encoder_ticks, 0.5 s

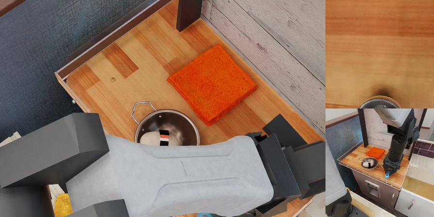R joints -20 97 54 -43 -11 -22, 238 -72 20, 13 15 -98, 4 -99 -14, 17. Camera 98 -133 758, 23 30 -93, 78 -62 0
1817,3150,2666,1553,1928,1799,17

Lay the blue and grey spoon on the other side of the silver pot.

1816,3144,2659,1568,1925,1795,1
